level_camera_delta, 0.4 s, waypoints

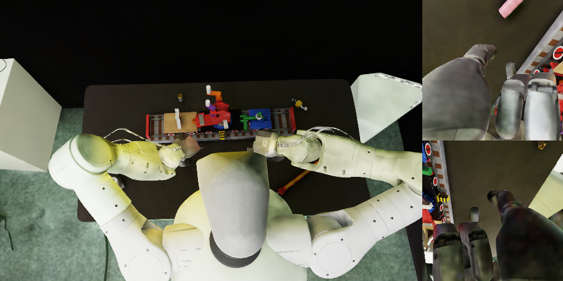R 163 1094 323, 3 99 11, 86 3 -52, 26, tips -32 -79 199, -27 -109 198, -15 -76 99, 4 -80 92, 22 -87 79. L -90 1204 345, -2 100 0, 49 1 87, 28, tips -34 86 194, -32 121 194, -12 79 97, 5 80 91, 24 86 80. Camera 1301, -1 95 32, 100 1 0

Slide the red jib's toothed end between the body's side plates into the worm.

R570544481486511509503t500500500i500500500m500500500r500500500 L474561486505495507502t500500500i500499500m500500500
